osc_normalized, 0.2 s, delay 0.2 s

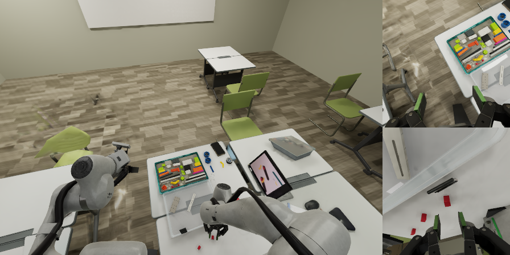R 153 -118 54, -47 7 -88, -14 -99 -1, 38. L 351 356 395, 49 -1 -87, -2 -100 -1, 88. Camera -55 5 1137, 70 4 -71, 7 -100 1

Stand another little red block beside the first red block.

[0.000, 0.003, -0.076, -0.005, 0.000, 0.017, 0.14, 0.000, 0.000, 0.000, 0.000, 0.000, 0.000, -1.00]
